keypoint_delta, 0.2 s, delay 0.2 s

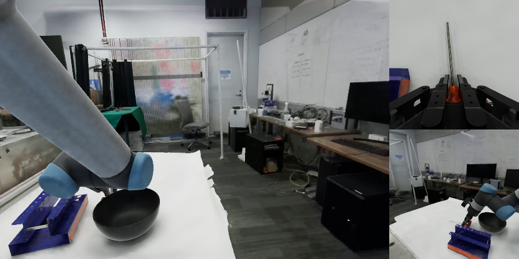R -301 339 598, -14 88 45, 95 0 30, 13. Camera 367, -1 21 98, 100 4 0

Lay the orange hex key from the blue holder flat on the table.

R500505500512500503488500495
